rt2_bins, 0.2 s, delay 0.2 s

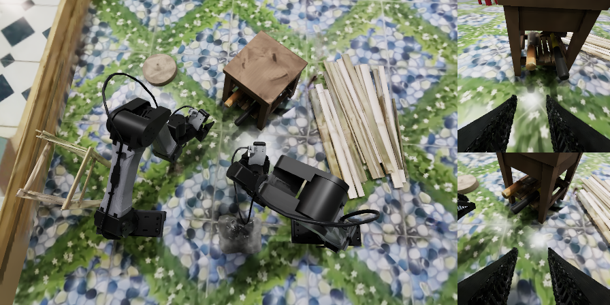R 261 -91 218, 76 -3 -65, -3 -100 1, 49. L 409 101 173, 66 -57 -49, -64 -77 3, 47. Camera 81 -17 1005, 22 3 -97, 4 -100 -2

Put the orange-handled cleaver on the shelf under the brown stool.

1 128 128 128 128 128 128 119 128 128 128 128 128 128 128
